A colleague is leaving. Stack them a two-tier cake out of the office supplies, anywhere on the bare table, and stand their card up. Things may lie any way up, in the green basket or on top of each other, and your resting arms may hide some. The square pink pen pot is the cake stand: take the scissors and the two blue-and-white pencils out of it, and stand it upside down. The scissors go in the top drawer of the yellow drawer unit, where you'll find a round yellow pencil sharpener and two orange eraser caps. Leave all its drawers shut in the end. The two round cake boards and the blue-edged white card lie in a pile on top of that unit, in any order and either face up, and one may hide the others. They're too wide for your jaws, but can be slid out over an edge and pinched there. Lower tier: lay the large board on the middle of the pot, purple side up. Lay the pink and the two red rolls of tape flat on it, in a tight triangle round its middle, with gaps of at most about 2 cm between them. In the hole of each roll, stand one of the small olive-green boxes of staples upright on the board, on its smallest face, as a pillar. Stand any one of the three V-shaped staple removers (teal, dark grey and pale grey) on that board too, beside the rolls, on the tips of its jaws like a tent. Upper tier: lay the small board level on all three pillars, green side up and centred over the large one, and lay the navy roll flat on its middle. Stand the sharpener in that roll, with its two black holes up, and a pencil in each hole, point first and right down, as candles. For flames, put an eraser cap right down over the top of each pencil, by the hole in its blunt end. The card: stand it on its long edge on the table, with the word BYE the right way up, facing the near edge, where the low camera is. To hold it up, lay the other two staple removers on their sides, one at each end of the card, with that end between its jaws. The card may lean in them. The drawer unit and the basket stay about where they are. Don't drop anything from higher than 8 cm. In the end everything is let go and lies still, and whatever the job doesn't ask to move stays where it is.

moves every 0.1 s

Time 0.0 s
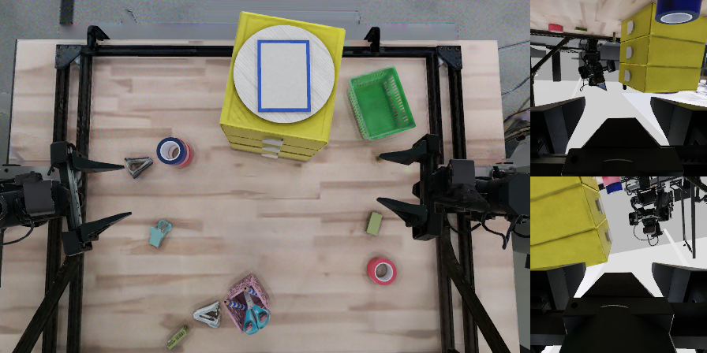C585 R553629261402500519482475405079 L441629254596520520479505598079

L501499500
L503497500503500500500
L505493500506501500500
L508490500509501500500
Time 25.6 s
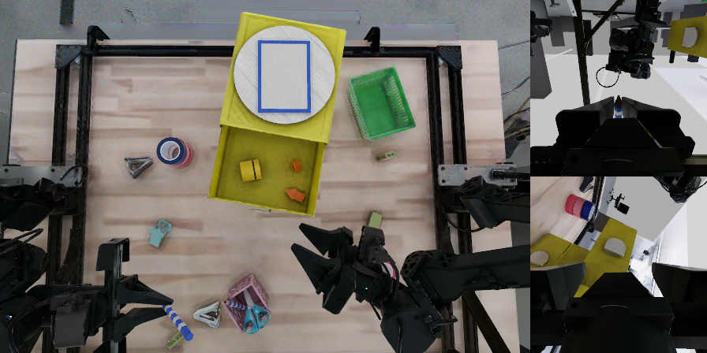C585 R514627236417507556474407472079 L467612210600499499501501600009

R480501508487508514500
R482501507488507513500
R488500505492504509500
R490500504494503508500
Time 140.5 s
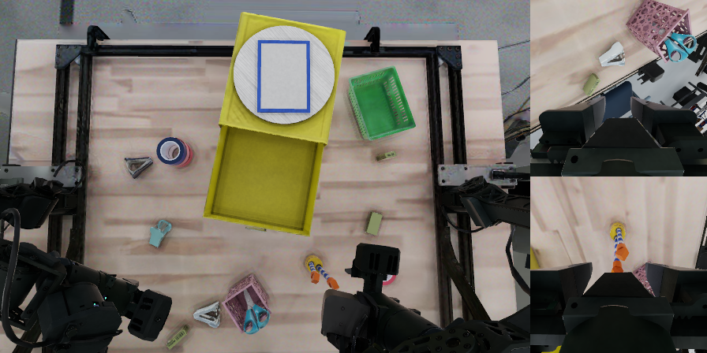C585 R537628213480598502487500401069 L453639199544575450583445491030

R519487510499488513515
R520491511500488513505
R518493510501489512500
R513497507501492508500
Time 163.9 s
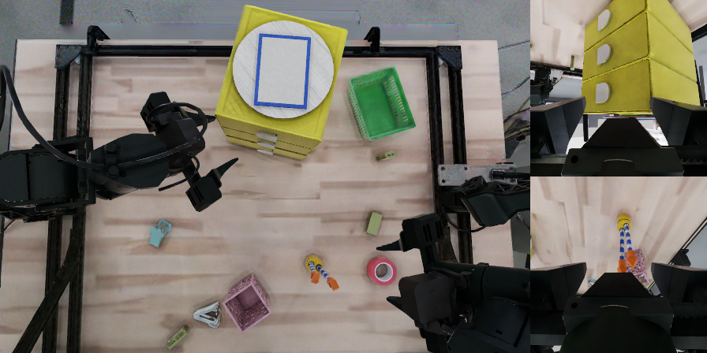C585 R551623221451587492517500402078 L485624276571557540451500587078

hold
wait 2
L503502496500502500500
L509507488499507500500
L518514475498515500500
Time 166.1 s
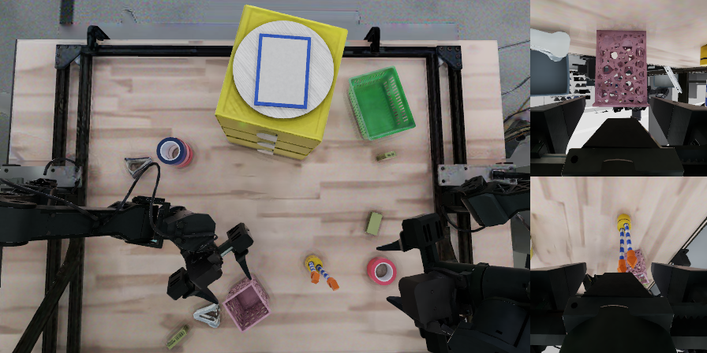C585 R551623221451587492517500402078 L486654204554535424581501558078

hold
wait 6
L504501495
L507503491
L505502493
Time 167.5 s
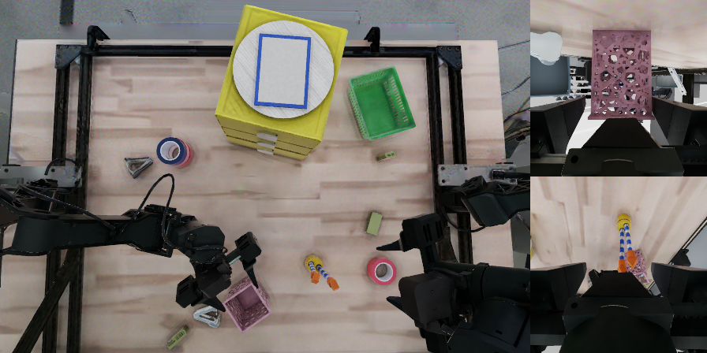C585 R551623221451587492517500402078 L490656199553535423582501557078

L506504490
L506503491
L506503492500501500500
L506504493
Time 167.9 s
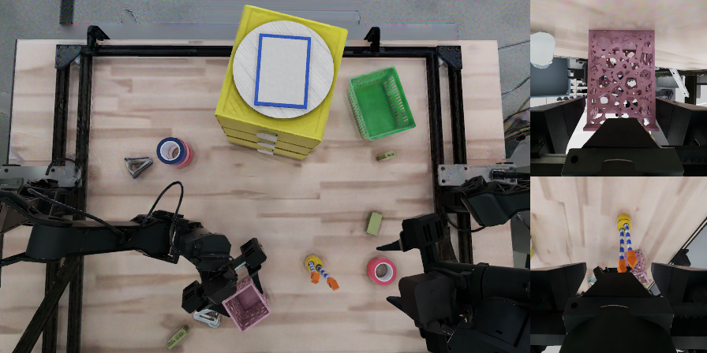C585 R551623221451587492517500402078 L493658195553535423582500557078

L505502494
L502501497500500500472
L501500499500500500472
L500500500500500500481
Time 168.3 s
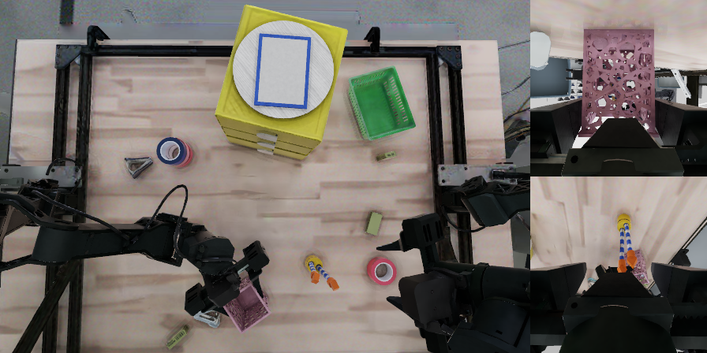C585 R551623221451587492517500402078 L493658194553535422583500556069

L500500500500500500482
L500501500500500500482
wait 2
L499494500
L499488500
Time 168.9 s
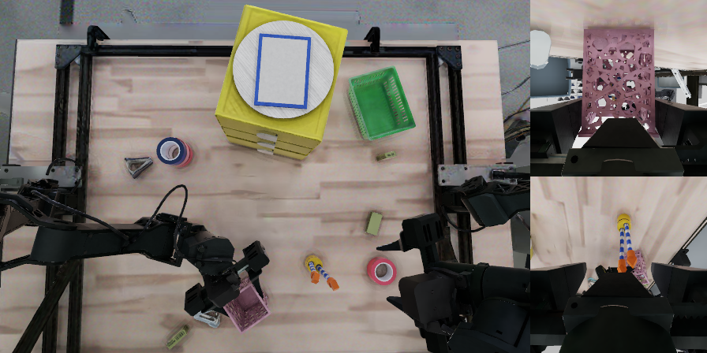C585 R551623221451587492517500402078 L493657194553535422583501556069

L500485500
L500490500
L500489500
L500487500
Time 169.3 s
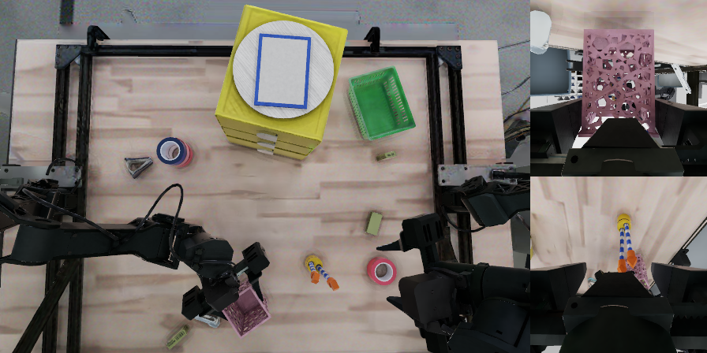C585 R551623221451587492517500402078 L493653194552535422583501556069

L500486500
L500492500506503491490
L500497500512507483490
L500499501520512470490
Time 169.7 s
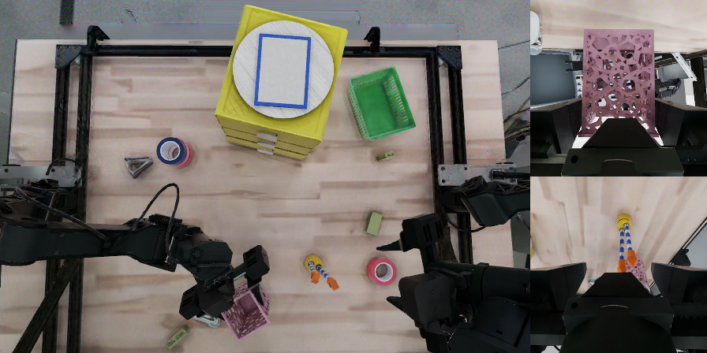C585 R551623221451587492517500402078 L493650194553535423585482549069

L500499501525516462490
L500500500528518458490
L500500499528518457490
L500499500528518457490
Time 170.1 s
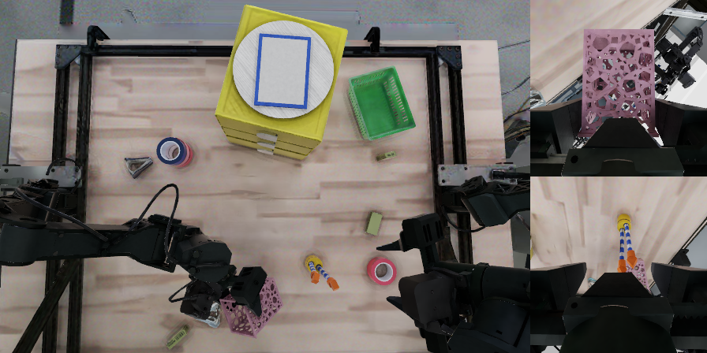C585 R551623221451587492517500402078 L493650194552535422565425510069

L500499500528518458490
L500501500528518458490
L500499500528518457490
L500499500528518457490
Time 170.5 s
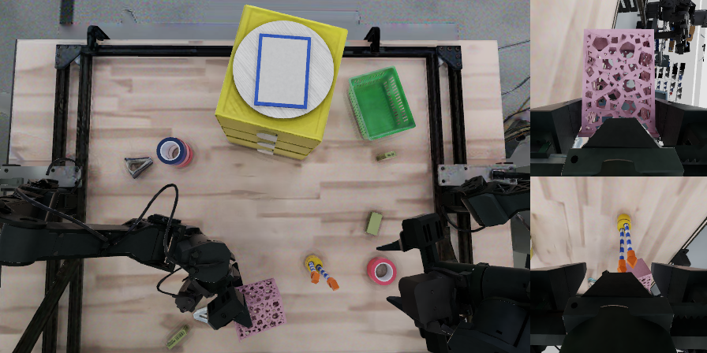C585 R551623221451587492517500402078 L493650194552536422510407464069

L499500500528517458490
L500501500522514467490
L500500500517511474490
L500499500508505487490
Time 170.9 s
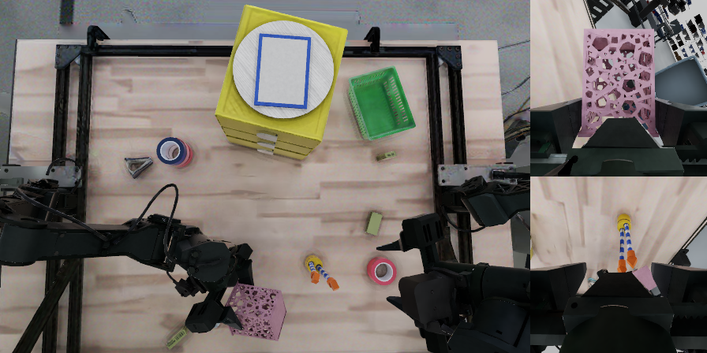C585 R551623221451587492517500402078 L493650194552536422465426443069

L500500500503501496490
hold
hold
hold
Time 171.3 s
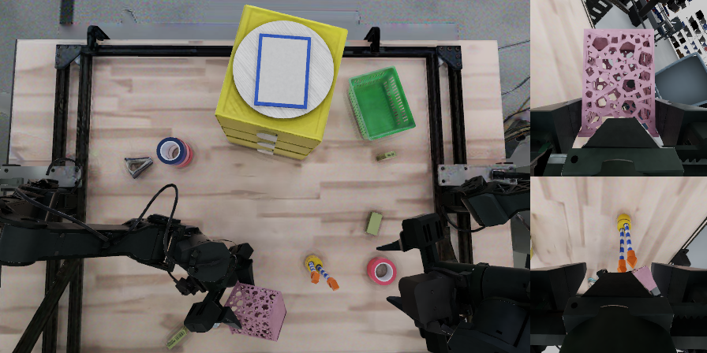C585 R551623221451587492517500402078 L493651194552536423464427442069

hold
L506486509500499494490
L519454531503494479490
L527417559507488462490
L522398575511484454490
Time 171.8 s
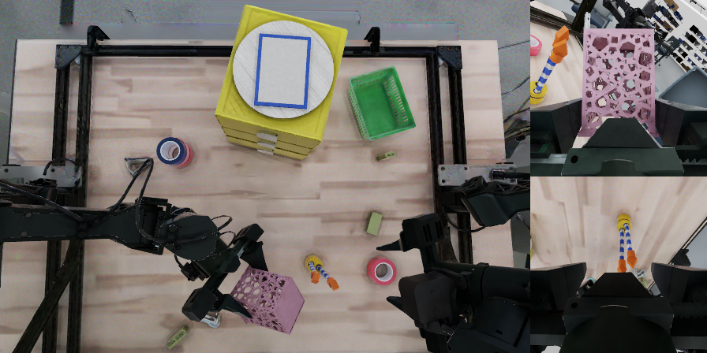C585 R551623221451587492517500402078 L501629210570520431449447433069

L509404573512484457490
L499433550510488471490
L497472522505494488490
L499495504501499498490
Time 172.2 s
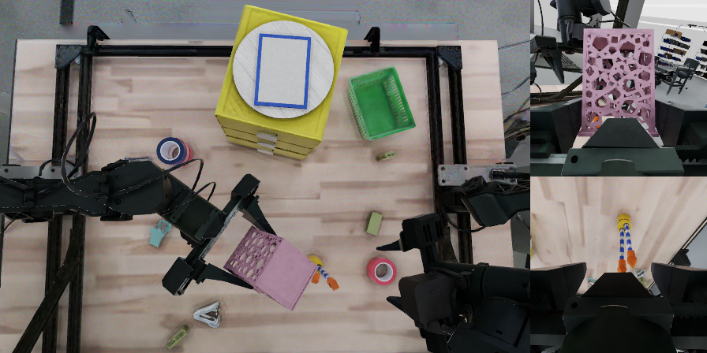C585 R551623221451587492517500402078 L502606227582501442444474421069

hold
hold
hold
hold
R495496501500503502500
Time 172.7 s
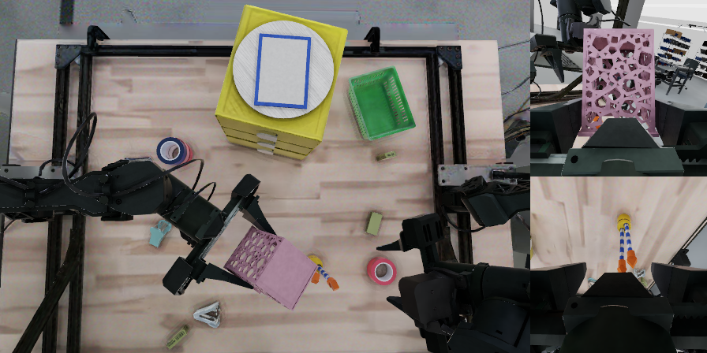C585 R551623221451587492517500401078 L502607227582501442444474421069

R482486502500511506500
R466473504500521511500
R453460506498529517500
R447453507496533521500
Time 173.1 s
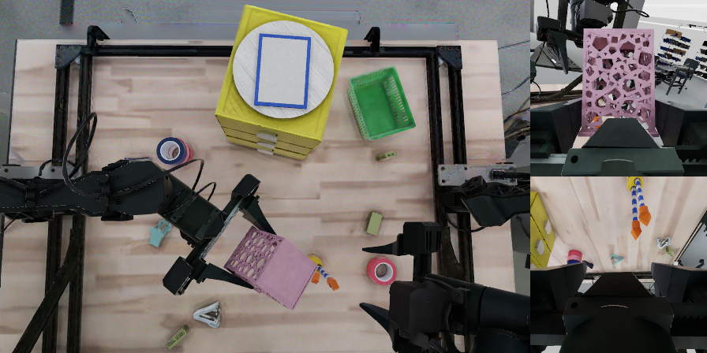C585 R536612222436576508487500401078 L502607227581501442444474421069

R446449508494535524500
R451450507493533525500
R460455506492529525500
R471466505493523520500
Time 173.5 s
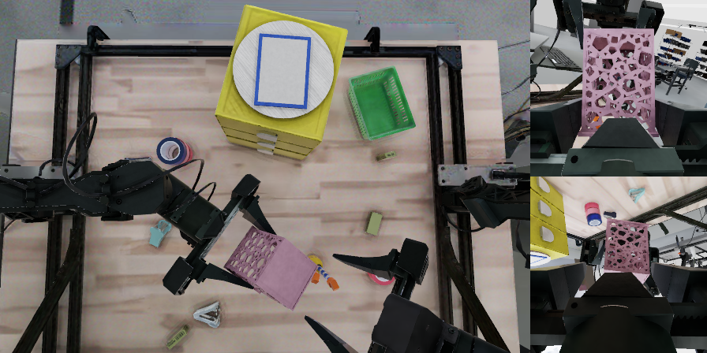C585 R517593224423554533450480416078 L502607227581501442444474421069

R483479503495514513500
R493491501498506506500
R499499500
hold
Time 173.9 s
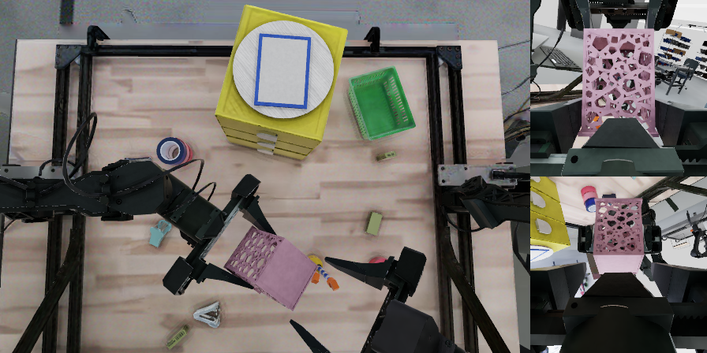C585 R514590224422548539445474421078 L502607227581501442444474421069

hold
hold
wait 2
R495503502
R490506505
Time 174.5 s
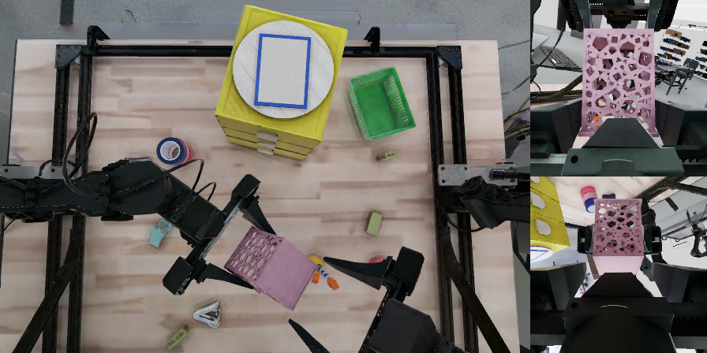C585 R513590225421548539445473421078 L502607227581501442444474421069

R492505504
R492506503
R492505503
R492505504
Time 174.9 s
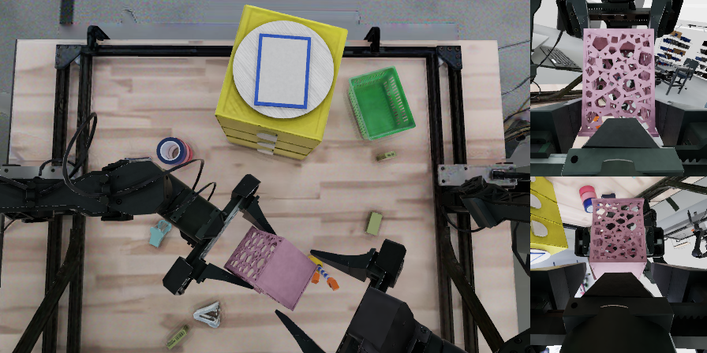C585 R510593226421548539444473421078 L502607227581501442444474421069

R494504503
R495503502
R496503502
R496503503
